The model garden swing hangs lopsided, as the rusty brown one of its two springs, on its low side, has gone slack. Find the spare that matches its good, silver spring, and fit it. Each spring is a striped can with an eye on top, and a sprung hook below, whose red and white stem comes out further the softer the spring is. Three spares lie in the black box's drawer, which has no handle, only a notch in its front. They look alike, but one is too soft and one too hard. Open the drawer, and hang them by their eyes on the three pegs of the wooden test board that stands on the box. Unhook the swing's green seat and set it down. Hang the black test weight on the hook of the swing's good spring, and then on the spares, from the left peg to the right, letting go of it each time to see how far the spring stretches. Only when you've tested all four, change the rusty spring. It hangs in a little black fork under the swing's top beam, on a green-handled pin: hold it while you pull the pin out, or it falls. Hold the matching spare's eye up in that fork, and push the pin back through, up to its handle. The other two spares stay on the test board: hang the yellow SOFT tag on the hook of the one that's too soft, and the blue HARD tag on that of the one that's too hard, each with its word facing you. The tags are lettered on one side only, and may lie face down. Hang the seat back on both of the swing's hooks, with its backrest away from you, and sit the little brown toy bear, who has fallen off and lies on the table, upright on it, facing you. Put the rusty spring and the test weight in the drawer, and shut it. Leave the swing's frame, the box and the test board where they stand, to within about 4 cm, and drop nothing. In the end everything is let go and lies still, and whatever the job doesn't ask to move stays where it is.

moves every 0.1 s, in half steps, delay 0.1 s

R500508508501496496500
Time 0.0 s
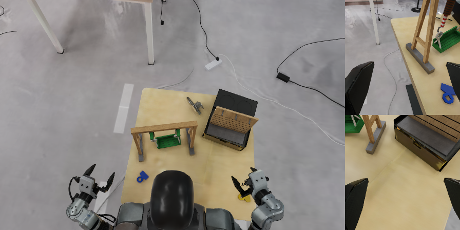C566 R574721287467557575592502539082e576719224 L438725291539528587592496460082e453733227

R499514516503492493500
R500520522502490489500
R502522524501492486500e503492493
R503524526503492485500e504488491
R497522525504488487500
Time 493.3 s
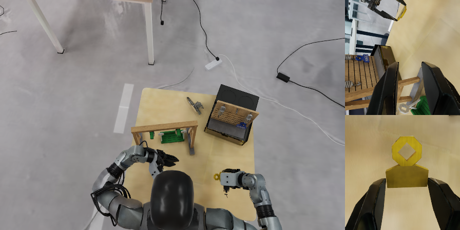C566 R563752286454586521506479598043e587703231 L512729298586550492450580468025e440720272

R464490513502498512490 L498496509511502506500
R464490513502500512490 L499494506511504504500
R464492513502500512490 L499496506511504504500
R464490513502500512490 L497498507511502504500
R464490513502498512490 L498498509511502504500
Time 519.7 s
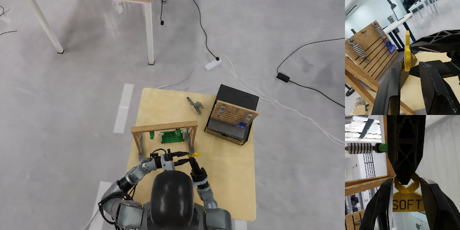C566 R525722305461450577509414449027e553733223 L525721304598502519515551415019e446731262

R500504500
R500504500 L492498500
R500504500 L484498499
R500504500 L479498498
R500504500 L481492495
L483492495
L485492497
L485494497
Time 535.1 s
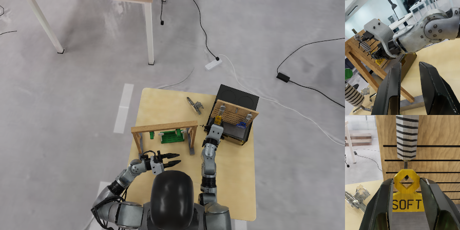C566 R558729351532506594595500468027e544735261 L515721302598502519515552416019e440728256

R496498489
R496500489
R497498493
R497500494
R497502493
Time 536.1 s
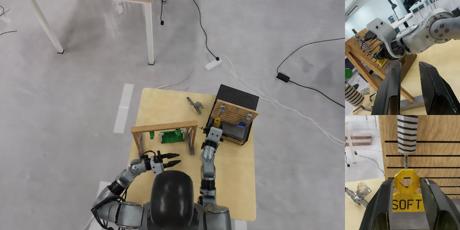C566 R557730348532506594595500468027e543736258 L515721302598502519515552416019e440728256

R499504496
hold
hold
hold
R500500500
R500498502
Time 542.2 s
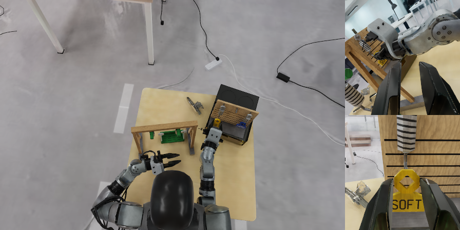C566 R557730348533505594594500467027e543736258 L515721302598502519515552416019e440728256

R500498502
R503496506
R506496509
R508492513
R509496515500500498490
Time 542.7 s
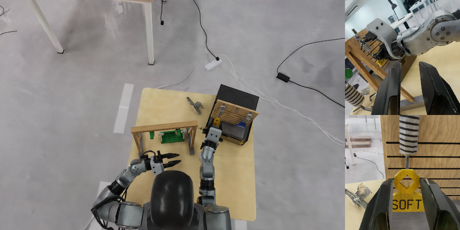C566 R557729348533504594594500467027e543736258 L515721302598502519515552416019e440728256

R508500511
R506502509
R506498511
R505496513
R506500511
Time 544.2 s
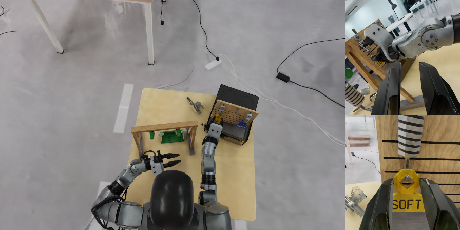C566 R559731353533504594594497467027e544734263 L515721302598502519515552416019e440728256

R503500504
R503500504
hold
hold
hold
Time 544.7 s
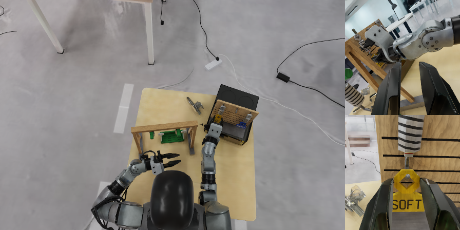C566 R559732354533504594594498467027e544734263 L515721302598502519515552416019e440728256

hold
hold
hold
hold
hold
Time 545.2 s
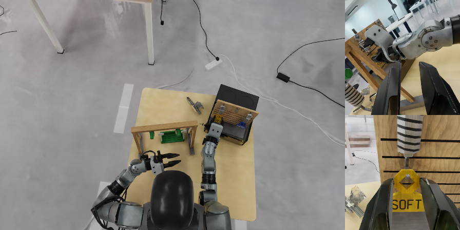C566 R559732354533504594594498467027e544734263 L515721302598502519515552416019e440728256

R500500500506500499490
R498500500513500495490
R498500502523502492490
R500500502526502489490
R500500500524502489490
R498496500521500490490
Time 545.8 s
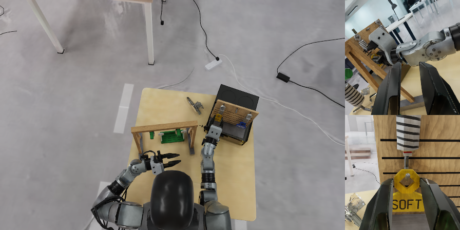C566 R560732355534491594594500466027e545734263 L515721302598502519515552416019e440728256

R498496500513500493490
R500498500505500495490
R500498498502500498514
R500498498502500498510
R498498498502500498507
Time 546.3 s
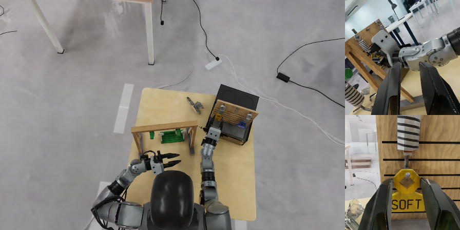C566 R559732355533483593594500466033e545734264 L515721302598502519515552416019e440728256

hold
hold
hold
R497500496
R497502494
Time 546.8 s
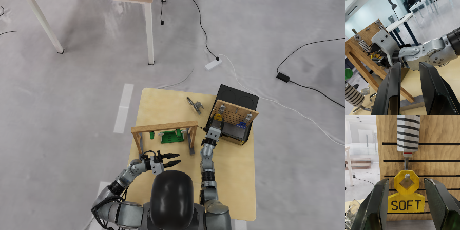C566 R559732355533482593594499466037e545734264 L515721302598502519515552416019e440728256

R496500489
R493500487
R493498485
R494498491
R492498491
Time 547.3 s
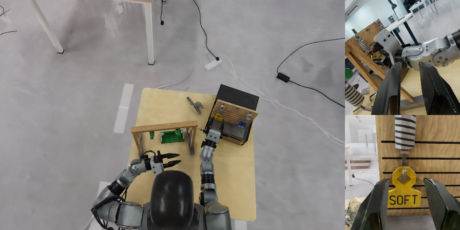C566 R559732352534482593594499466037e545735262 L515721302598502519515552416019e440728256

R492500491
R494500489
R494500491
R492500491
R493500493
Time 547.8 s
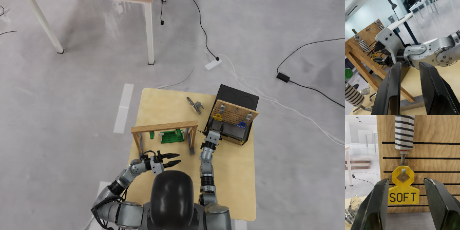C566 R559731350533482593594499466037e544735260 L515721302598502519515552416019e440728256

R494500491
R494502491
R494502491
R494500491
R494500491
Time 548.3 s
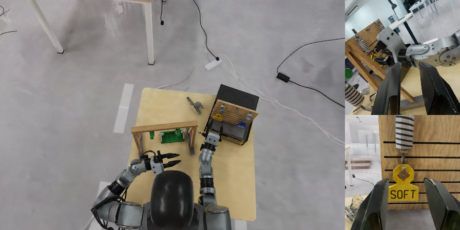C566 R558731349533482593594499466037e544736258 L515721302598502519515552416019e440728256

R494500491
R492502491
R495502493
R495502495
R497502496
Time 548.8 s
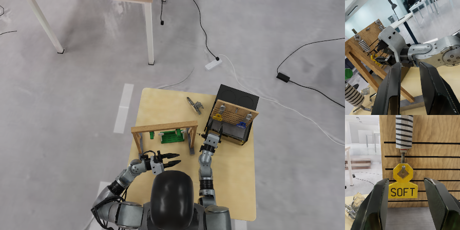C566 R557731347533482593594499466037e543736257 L515721302598502519515552416019e440728256

R496502499
R496502499
R498502498
hold
R498502498
R496504499
R496502499
R498502498
R498502498
R498502498
R498504498
R496504499 L500500502500498498500e502502500
L500502510497492494500e504504499
L500504522494484489500e507508497
L498512535489476486500e509510496
L496518543486468482500e513514493
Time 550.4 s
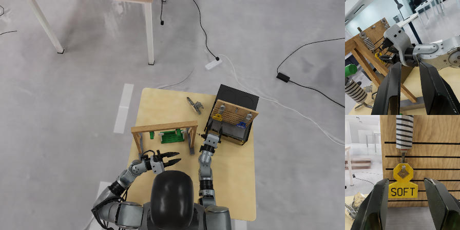C566 R557731347533482593594499466037e543736256 L514721305597498526523548416019e441729256

L491524551484462481500e515516491
L488530553482456479500e519518490
L481538552482452479500e518518488
L478548547480450481500e520518488
L475554541481450483500e522518488
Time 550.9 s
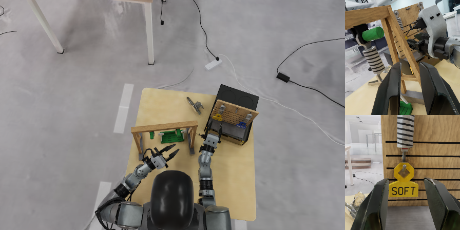C566 R557732347533482593594499466037e543736256 L511727316582489557557531424019e444732254

L472556534481452485500e522516488
L470558524483452487500e522516488
L470558516484456489500e520514488
L475554507484460493500e520512488
L478548500487466494500e518510488
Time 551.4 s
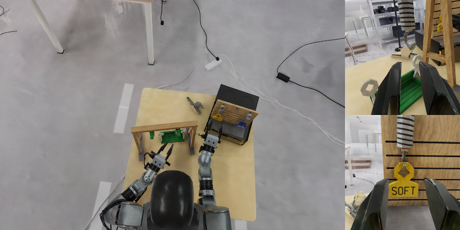C566 R557732347533482593594499466037e543737256 L504739323553492584584514448019e449736251

L483540495489472496500e515508491
L488532492493478497500e511506492
L496520491496488499500e507504495
L502510491e505502495
L505502495
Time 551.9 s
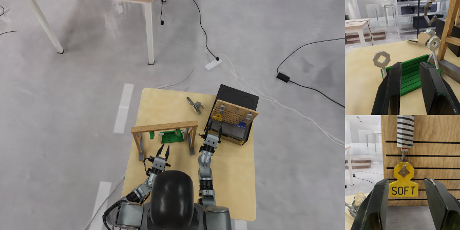C566 R557732347533482593594499466037e543737256 L499746323536497593593508464019e451737249

L507500495
L507500497
L507500497
L505500495
L505500495
L506500497
L506498497
L506498497
L506498497
L506498497
L506498497
L506498497
L502502500500496500500e504502501
L496510511495486497500e514506508
L486522523492472491500e525510516
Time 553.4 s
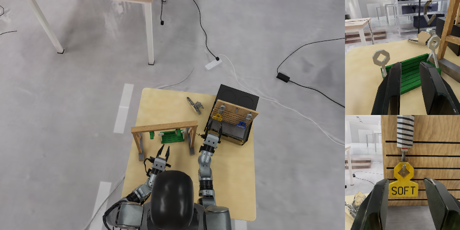C566 R557732347533482593594499466037e543737256 L499746323534497594594508466019e452737250

L477538531486462490500e535512524
L471546530482454489500e540512527
L472548524480452490500e542510527
L476548515480456494500e540508527
L481542508483464497500e533504522
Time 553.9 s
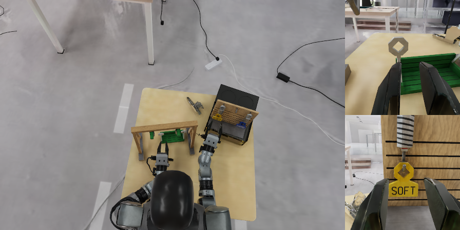C566 R557732347533482593594499466037e543737256 L495752329505504600600499495019e460740255

L488530502487476498500e523502514
L494518499492488500500e511502506
L498508498
hold
hold
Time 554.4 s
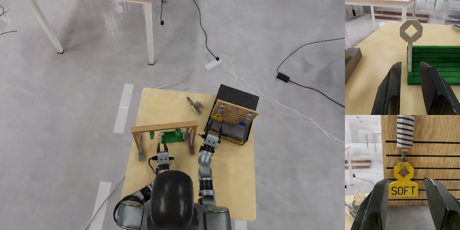C566 R557732347533482593594499466037e543737256 L493757329491511599600499509019e463740257

hold
hold
hold
R503496495502500498500e507502495
R505486483503496493500e521504482
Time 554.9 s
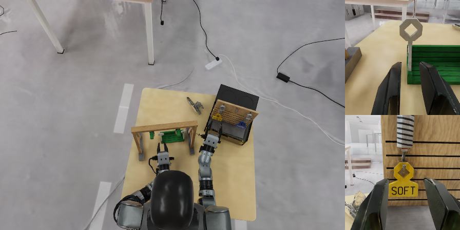C566 R557732347533482593594499466037e544737255 L493757329491511599600499509019e463740257

R502478465506492489500e542506462
R486474448506484489500e559502446
R461482436503474493500e567496434
R442494430498466500500e566488431
R433506427491466506500e559480434
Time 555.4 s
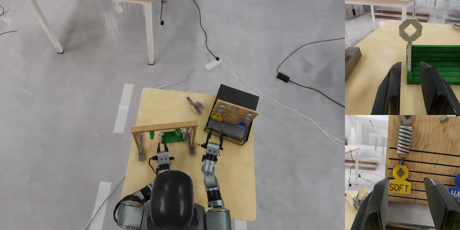C566 R554729336520478595597489477037e554737246 L493757329491511599600499509019e464740257

R441514434488470510500e547478446
R459512455490480510500e530484464
R482506479493492507500e513492485
R499500494
R508504499
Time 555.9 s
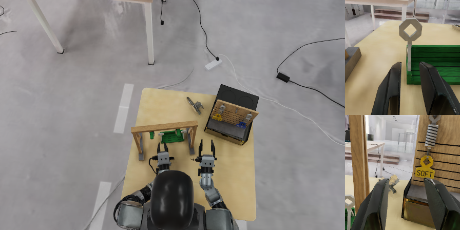C566 R543731325504485599600493495037e562733236 L493757329491511599600499509019e464740257

R510504498
R510504498
R510504500
R510504500
R510504500
R510504500
R510504500
R510502500
R508502500
R504500499
hold
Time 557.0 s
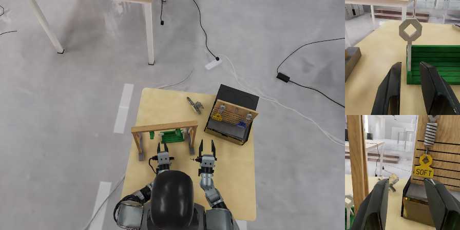C566 R544731325505486599600493494037e563733236 L493757329491511599600499509019e464740257

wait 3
R471506495496480499500e516492499
R401524472480438500500e545476502
R343546432460402505500e566458504
R354548418459410508500e558460503
R416532445473450507500e527478503
R467512476489482506500
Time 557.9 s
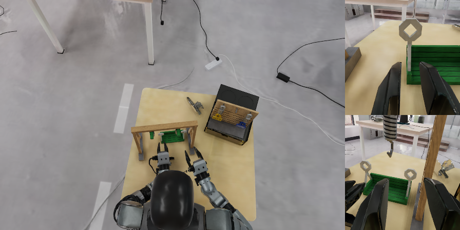C566 R523738314458504591591496542037e572727236 L493757329491511599600499509019e464740257

R491502494496496503500
R496500499
hold
hold
hold
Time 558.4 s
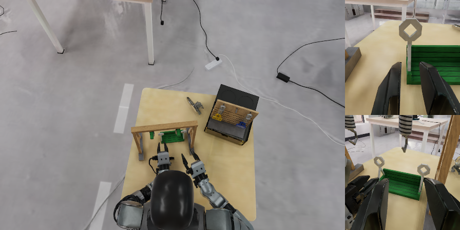C566 R520738312454506589589499546037e573726236 L493757329491511599600499509019e464740257

hold
L499502506500500500509
L498502513500500500509
L496504521500500500505
L493504526
L493504526
L494504520
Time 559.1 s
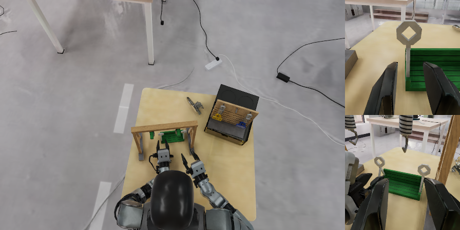C566 R520738312454506589589499546037e573726237 L493757333492511599600499509028e465740259

L493504518
L493504518
L494502520
L493502518
L493502516
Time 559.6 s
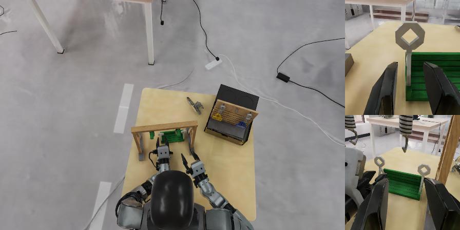C566 R520738312454506589589499546037e573726237 L493758336491511599600499509028e466740262

L494502513
L496500513
L496500513
L494500513500500498500
L494500511
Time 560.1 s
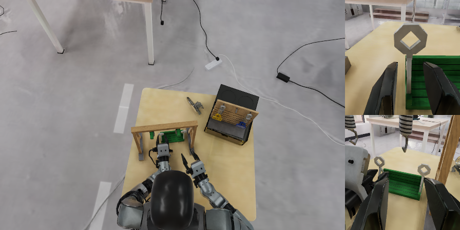C566 R520738312454506589589499546037e573726237 L493759339492512599600499509028e467739263

L494500511
L492500510
L494500511
L496498513
L494498513
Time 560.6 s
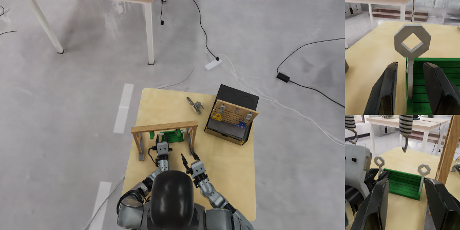C566 R520738312454506589589499546037e573726237 L492759341492512599600498508028e467739265

L494500511
L494500509
L494500509
L495498507502498500473
L495498505502498500473
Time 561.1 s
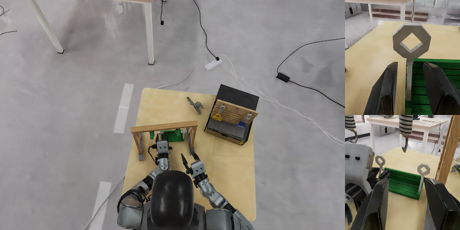C566 R520738312454506589589499546037e573726237 L492759343492512599600498508021e468738266

L497498505502498500487
L498498502
L498498502
L496498503
L496498503
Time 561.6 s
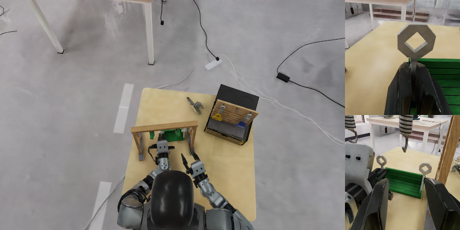C566 R520738312454506589589499546037e573726237 L492759343491512599600498509004e468738266

L496498503
L496498503
L496498503
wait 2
L498492498
L499488494
L501484484
L501482475
L502482469
L504480469
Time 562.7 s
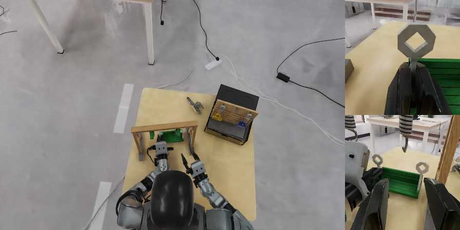C566 R520738312454506589589499546037e573727237 L490758340490513599599498510004e466739264

L504482469
L502482469
L500484467
L502486467
L502486465
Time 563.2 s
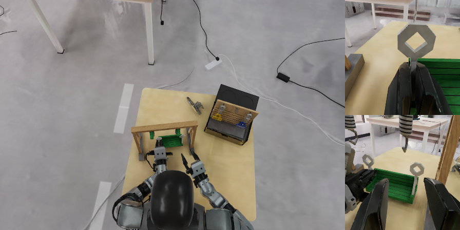C566 R520738312454506589589499546037e573727237 L489756333490513599599498510004e461739259

L500486465
L496486468
L493488473
L491488475
L492490477
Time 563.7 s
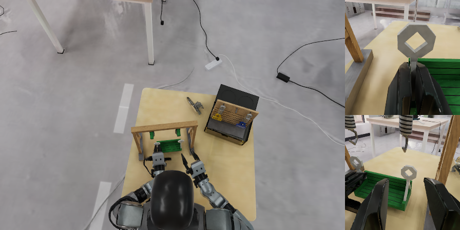C566 R520738312454506589589499546037e573727237 L487754327491513599599498510004e457739255

L494490481
L492482487
L487474494502502502497
L489480498
L492478501
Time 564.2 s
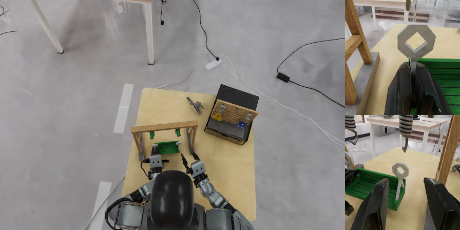C566 R520738312454506589589499546037e573727237 L485751325491512599600499509004e454738253

L495474505
L496468509
L498472509
L497484505
L498492500
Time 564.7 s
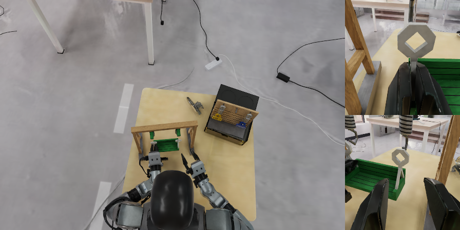C566 R520738312454506589589499546037e573727237 L484747326492512599600499508004e452737254

L498494498
L498494498
L498496498
L498496498
L498496498
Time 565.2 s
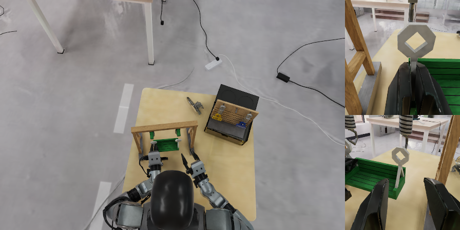C566 R520738312454506589589499546037e573727237 L484746326492512599600499509004e451737255

L498496498
L498496500
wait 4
L498496502501500496497
L499496506
L500494510501500494497
L501496514
L499498514
L498502511
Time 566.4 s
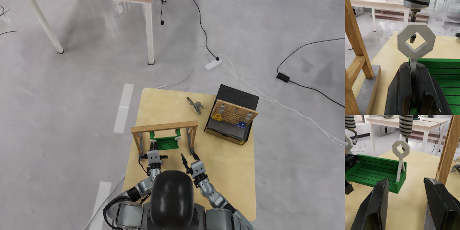C566 R520738312454506589589499546037e573727237 L484745328492512599600496509004e452736256

L498502511
L498502513
L498502513
L500504510
L500504510
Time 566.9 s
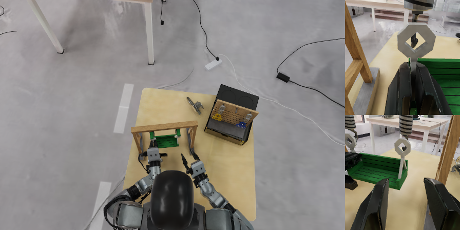C566 R520738312454506589589499546037e573727237 L483745330492512599600496509004e452736257

L498504511
L498504509
L500504508
L500506508
L500508510
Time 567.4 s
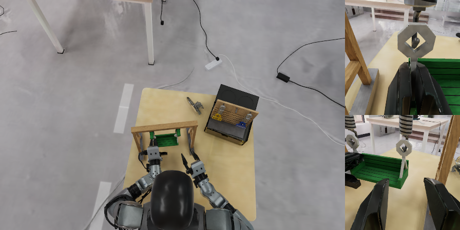C566 R520738312454506589589499546037e573727237 L483746332492512599600496509004e452736258

L499506506
L499504506
L499506504
L499506504
L501504504
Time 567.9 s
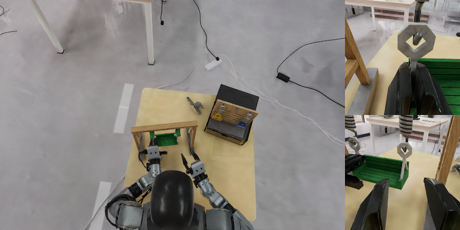C566 R520738312454506589589499546037e573727237 L483747333492512599600496509004e453737258

L500504502
hold
hold
hold
hold
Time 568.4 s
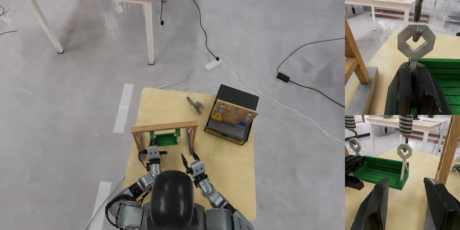C566 R520738312454506589589499546037e573727237 L483748333492512599599496509004e453737258

hold
hold
L500502500
L500506498
L500510498498502502497
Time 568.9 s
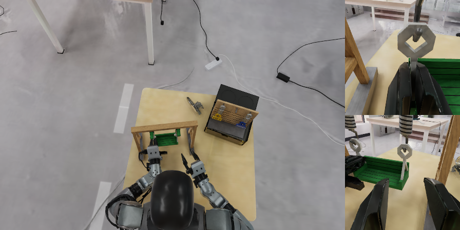C566 R520738312454506589589499546037e573727237 L483748333492512599599495509004e454737258

L498512498
L500510498
L497508496
L499506496498500502523
L500506498498500502523
